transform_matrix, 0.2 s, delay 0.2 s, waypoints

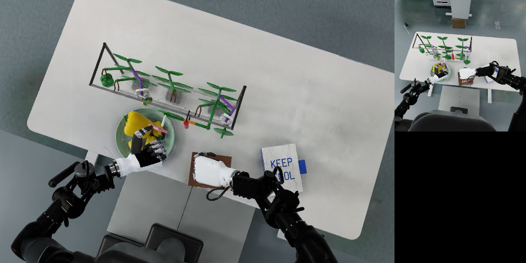R 357 -25 132, 1 1 -100, -24 97 1, 45, tips -27 111 188, -31 178 207, -38 125 157, -59 130 148, -79 136 140. L 414 173 181, 99 -2 16, 7 -83 -56, 32, tips 9 112 197, 12 179 203, 23 127 151, 45 133 146, 66 138 140. Camera 279 -9 1560, 12 5 -99, 35 -94 0
right matrix: -0.970 -0.244 0.012 0.357 -0.244 0.970 0.013 -0.025 -0.015 0.010 -1.000 0.132; gripper: 0.045; thumb: -0.027 0.111 0.188; index: -0.031 0.178 0.207; middle: -0.038 0.125 0.157; ring: -0.059 0.130 0.148; little: -0.079 0.136 0.140
left matrix: -0.142 0.073 0.987 0.414 -0.560 -0.828 -0.019 0.173 0.816 -0.555 0.158 0.181; gripper: 0.032; thumb: 0.009 0.112 0.197; index: 0.012 0.179 0.203; middle: 0.023 0.127 0.151; ring: 0.045 0.133 0.146; little: 0.066 0.138 0.140

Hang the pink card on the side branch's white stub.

right matrix: -0.970 -0.244 0.004 0.357 -0.244 0.970 0.002 -0.025 -0.004 0.001 -1.000 0.131; gripper: 0.051; thumb: -0.027 0.112 0.188; index: -0.031 0.177 0.207
left matrix: -0.015 0.058 0.998 0.406 -0.307 -0.950 0.050 0.164 0.952 -0.305 0.032 0.186; gripper: 0.018; thumb: 0.009 0.111 0.197; index: 0.011 0.180 0.203
